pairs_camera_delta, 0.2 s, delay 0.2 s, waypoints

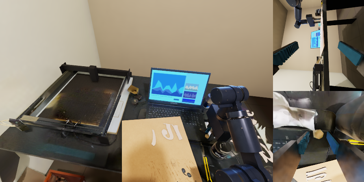R 389 238 702, -2 74 67, -10 66 -74, 40. L -88 459 498, 69 -55 47, 2 67 75, 92. Base. Camera 687, 1 -75 -66

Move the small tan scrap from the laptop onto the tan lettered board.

R: position x=+0 y=+4 z=+1 rotation rx=-0.1 ry=-0.2 rz=-0.3 grip=-1 | L: position x=-1 y=+0 z=+0 rotation rx=+0.0 ry=+0.0 rz=-0.1 | base forward=+0 left=+0 turn_left=+0.0
